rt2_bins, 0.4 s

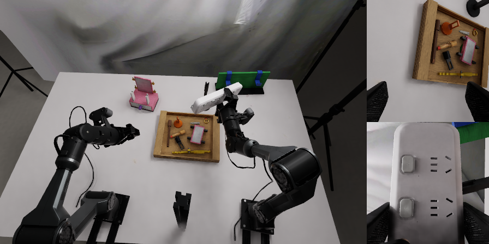R 417 -148 241, 99 14 -5, -8 23 -97, 71. L 223 222 233, 45 -38 -81, 10 -88 46, 84. Camera -119 -6 930, 51 2 -86, 5 -100 0

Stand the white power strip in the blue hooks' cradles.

0 156 101 125 121 129 106 179 135 157 124 165 115 130 41
